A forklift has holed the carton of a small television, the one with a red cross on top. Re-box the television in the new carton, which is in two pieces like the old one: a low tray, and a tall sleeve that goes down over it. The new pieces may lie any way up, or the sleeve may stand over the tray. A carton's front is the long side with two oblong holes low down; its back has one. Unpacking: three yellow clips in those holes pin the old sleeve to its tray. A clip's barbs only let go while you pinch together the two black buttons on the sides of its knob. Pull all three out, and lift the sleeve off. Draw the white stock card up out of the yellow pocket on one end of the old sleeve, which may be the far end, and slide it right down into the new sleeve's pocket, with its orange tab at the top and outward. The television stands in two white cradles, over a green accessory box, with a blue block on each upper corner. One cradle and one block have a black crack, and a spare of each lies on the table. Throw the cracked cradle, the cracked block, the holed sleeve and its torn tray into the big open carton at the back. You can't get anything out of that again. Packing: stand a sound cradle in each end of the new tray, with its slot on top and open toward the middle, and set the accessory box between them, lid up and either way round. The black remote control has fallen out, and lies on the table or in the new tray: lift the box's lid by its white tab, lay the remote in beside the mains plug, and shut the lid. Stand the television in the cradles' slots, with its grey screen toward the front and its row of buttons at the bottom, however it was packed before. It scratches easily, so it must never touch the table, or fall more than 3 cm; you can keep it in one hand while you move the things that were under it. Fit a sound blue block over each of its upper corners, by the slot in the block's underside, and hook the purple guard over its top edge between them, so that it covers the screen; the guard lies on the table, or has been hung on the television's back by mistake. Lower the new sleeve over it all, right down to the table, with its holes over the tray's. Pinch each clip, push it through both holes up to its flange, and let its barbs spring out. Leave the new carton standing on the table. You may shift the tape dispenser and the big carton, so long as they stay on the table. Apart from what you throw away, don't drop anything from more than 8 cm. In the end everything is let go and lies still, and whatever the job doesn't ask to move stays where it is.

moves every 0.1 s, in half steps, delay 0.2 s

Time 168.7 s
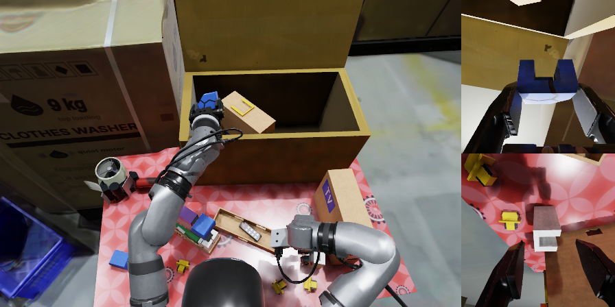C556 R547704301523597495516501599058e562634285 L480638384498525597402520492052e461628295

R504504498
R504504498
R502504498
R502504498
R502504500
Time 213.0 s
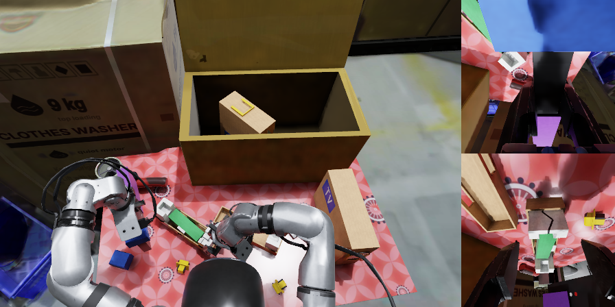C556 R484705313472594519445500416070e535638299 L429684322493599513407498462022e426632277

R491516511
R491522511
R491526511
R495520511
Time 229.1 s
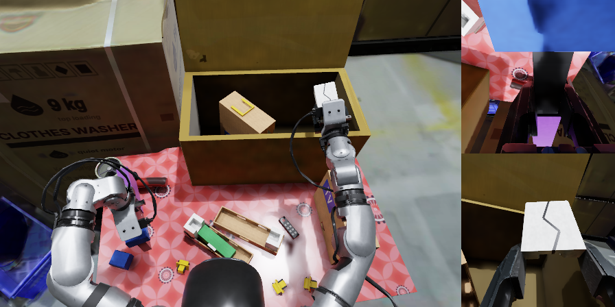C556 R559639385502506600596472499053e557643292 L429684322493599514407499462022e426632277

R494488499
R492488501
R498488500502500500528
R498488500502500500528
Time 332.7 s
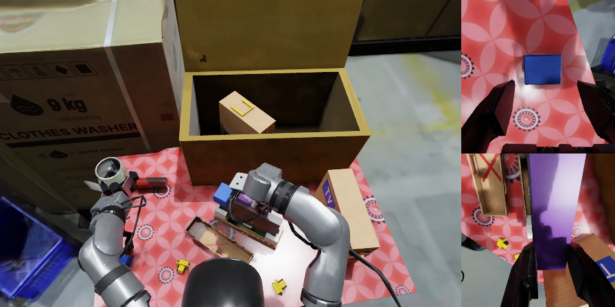C556 R516681325503600505548494588030e537623293 L412714302491594466403499525070e432644289

R493508495492500503490e487490495
R493506493492500505490
R500506498
R500504500
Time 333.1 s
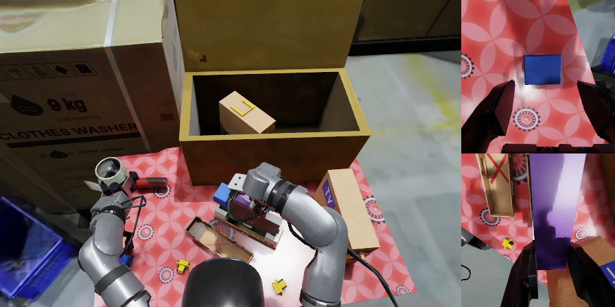C556 R514682324500600501548499588030e536622293 L412714302491594466403499525070e432644289

R502504502
R502502502
hold
hold
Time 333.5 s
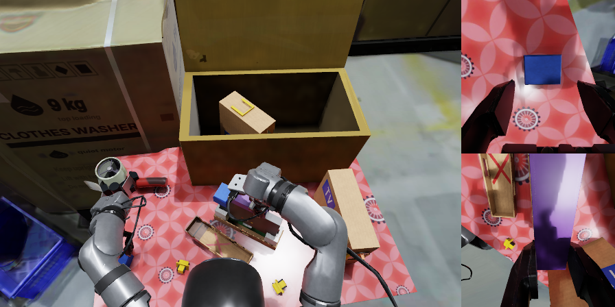C556 R514683324499600500548500588030e535622293 L412714302491594466403499525070e432644289

hold
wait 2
R504506498
R508508495500502502490
R504506496
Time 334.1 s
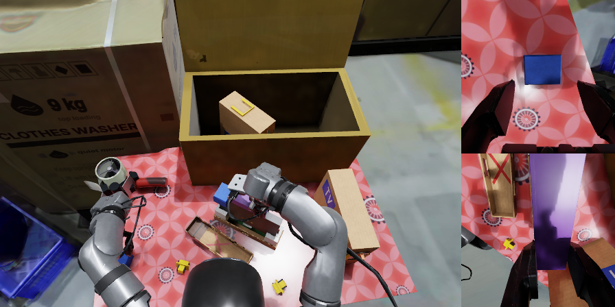C556 R514683324499600500548500588030e536623293 L412714302491594466403499525070e432644289

hold
hold
hold
R498504498
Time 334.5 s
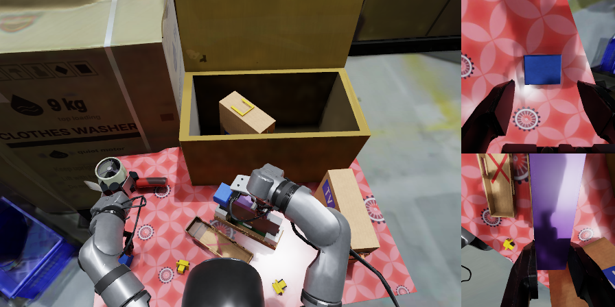C556 R515684323498600500549501587030e537623293 L412714302491594466403499525070e432644289

R500506498500502498490
R500510500
R500514500
R498510500
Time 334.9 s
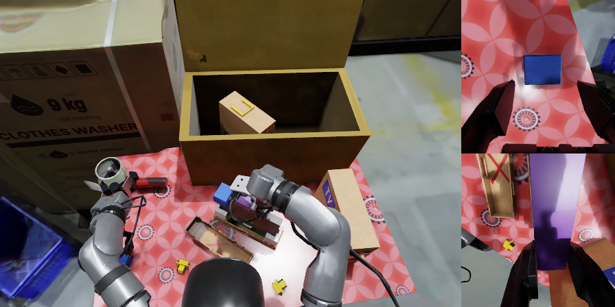C556 R515684323498600500549501587030e537623293 L412714302491594466403499525070e432644289

R498510500
R498512500
R498510500e494494499
R498510500e492494499
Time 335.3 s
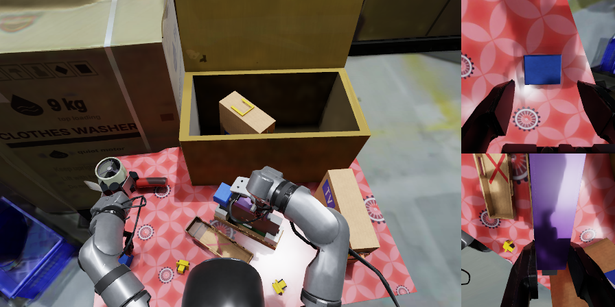C556 R515687323499600500550501587030e537624294 L412714302491594466403499525070e432644289

R500512500
R500510500
R500512500
R500514500
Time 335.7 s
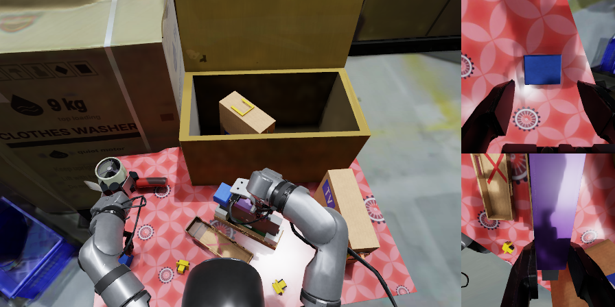C556 R515688323499600500550501587030e537624294 L412714302491594466403499525070e432644289

R498512500
R498506500
R498506500
R500500500
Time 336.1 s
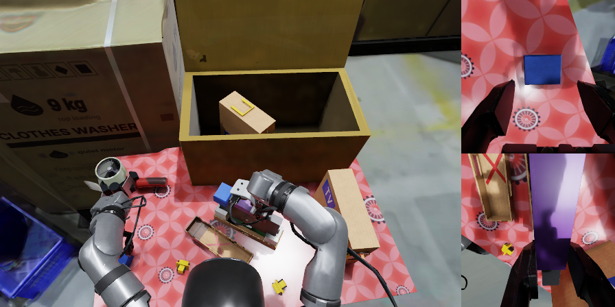C556 R515690323498600500550501587031e537625294 L412714302491594466403499525070e432644289

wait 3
R500500500500500500519
R500500500500500500519
R500500500500500500515
hold
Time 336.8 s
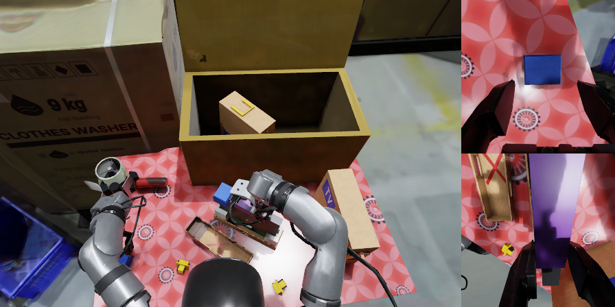C556 R515690323498600500550501587039e537625294 L412714302491594466403499525070e432644289

hold
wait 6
L501514494
L503530490500498500500
L505526493
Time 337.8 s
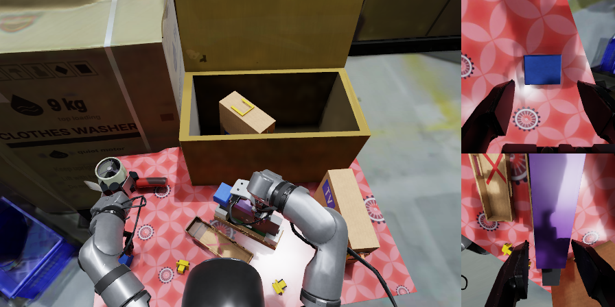C556 R515690323498600500550501587047e537625294 L412714302490594466403499525070e432645289

L506524495
L502522498
L502520498
L502516498
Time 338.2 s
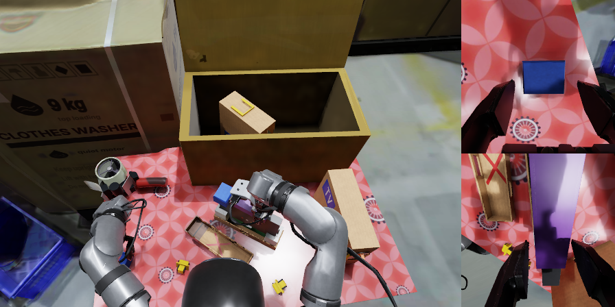C556 R515690323498600500550501587047e537625294 L412719300490593465403499525070e431647289

L500516498
L502516498
L500514498
L502510500
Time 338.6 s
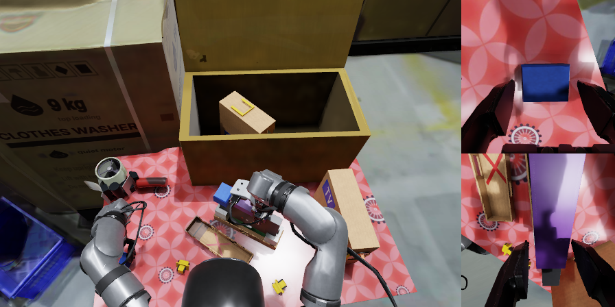C556 R515690323498600500550501587047e537625294 L411722299490593465403499525070e431649289

L502510500
L502512498
L500510498502498498460
L502504502502498498460
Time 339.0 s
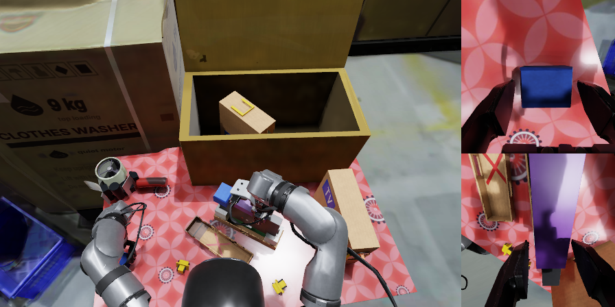C556 R515690323498600500550501587047e537625294 L411724299490593465403499525070e431650289

L502502502502498500460
L500500502502498500460
L502500502502498498460
L502502500502500498460
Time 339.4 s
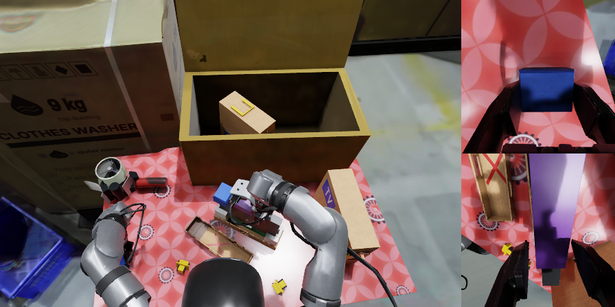C556 R515690323498600500550501587047e537625294 L411725298490593466403499525052e430650289

L502502502
hold
hold
hold
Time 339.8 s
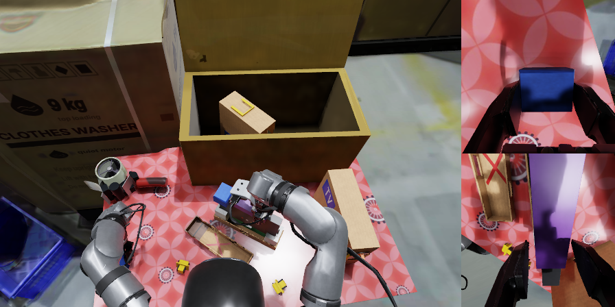C556 R515690323498600500550501587047e537625294 L411725298490594466403499524052e430650288

R500474500 L502474500
R500448500 L502446500
R507432507504502502500 L522446502502494498490
R515436511506504503500 L540466500502488500490
R526452518509504511500 L565478508506482495490
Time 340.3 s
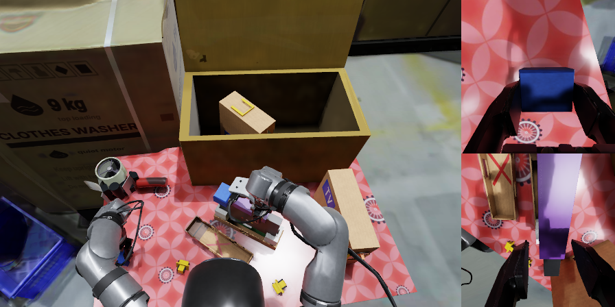C556 R514684323497600500549502587047e537622293 L412719300492595469403499524052e430646287

R533464525512504515500 L582476514511480491490
R526480520509502513500 L565480512509484491490
R524486522511502513500 L572478513507486489490
R531490525514502517500 L576474519507484489490
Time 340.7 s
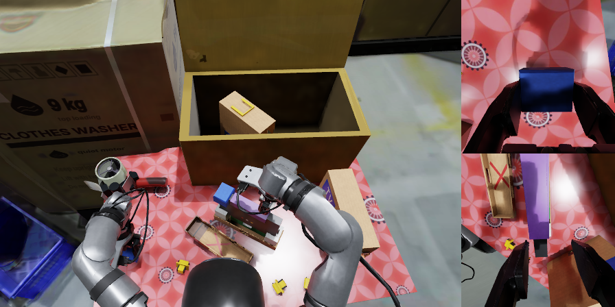C556 R518676326490599504552502585047e541619289 L421715301494596472401499514052e429643286

R533492525514502517500 L578472518509484487490
R533498525512502517500 L580468520509482485490
R533498527514502519500 L580464518505482487490
R535498527514502521500 L580464516503482488490
